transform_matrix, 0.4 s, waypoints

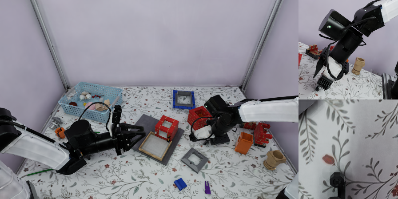R 306 -245 44, 30 6 -95, 93 19 30, 44. L 197 55 217, 25 -96 10, -92 -21 32, 33. Camera -184 17 678, 77 1 -64, 1 -100 -1
right matrix: -0.196 0.935 0.296 0.306 0.981 0.186 0.061 -0.245 0.002 0.302 -0.953 0.044; gripper: 0.044
left matrix: 0.290 -0.923 0.251 0.197 0.169 -0.209 -0.963 0.055 0.942 0.322 0.096 0.217; gripper: 0.033

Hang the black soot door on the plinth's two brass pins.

right matrix: -0.187 0.943 0.274 0.302 0.982 0.181 0.051 -0.246 -0.002 0.278 -0.960 0.037
left matrix: 0.290 -0.923 0.251 0.197 0.170 -0.209 -0.963 0.055 0.942 0.322 0.096 0.217
